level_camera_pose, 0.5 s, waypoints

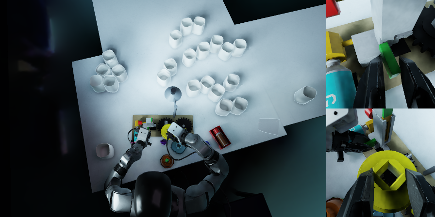R 29 987 226, -62 66 43, 54 -3 84, 34. L -89 1111 252, 29 57 77, 94 -2 -35, 18. Camera 1150, 0 94 33, 100 0 0
R507747306438566543554497584034 L478778313529557577594498465018

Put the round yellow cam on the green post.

R506749283424565497495499600000 L477778314527557578594500467014
